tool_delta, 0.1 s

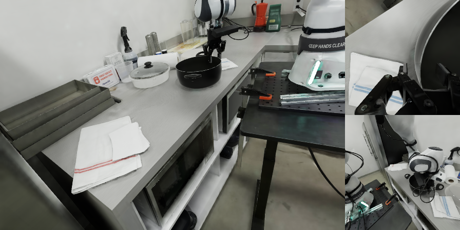R 180 350 1040, -2 100 -1, -91 -2 -40, 53. Camera 439, -9 54 84, 99 17 0

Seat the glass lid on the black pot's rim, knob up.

R498498509500500500499
